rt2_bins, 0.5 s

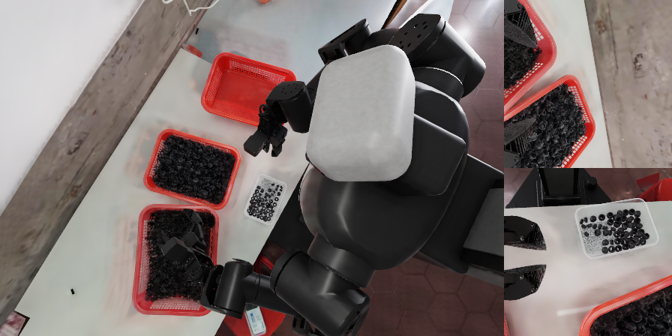R 204 -38 133, -15 27 -95, 98 -10 -18, 19. L 377 331 220, 78 -23 -58, -29 -96 -1, 92. Camera 172 149 1123, 6 -10 -99, -87 -49 0

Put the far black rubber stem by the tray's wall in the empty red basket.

0 79 182 98 101 147 186 202 128 128 128 128 128 128 0
